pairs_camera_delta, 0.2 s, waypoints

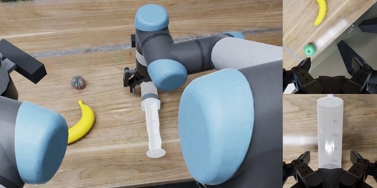R 23 -13 1022, 0 55 83, 100 -7 5, 85. L -232 72 639, -1 56 83, 81 49 -33, 85. Camera 878, 0 -55 -84

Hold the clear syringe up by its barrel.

R: position x=+0 y=+3 z=+5 rotation rx=+0.0 ry=+0.5 rz=+0.1 grip=-65 | L: position x=+0 y=+0 z=+0
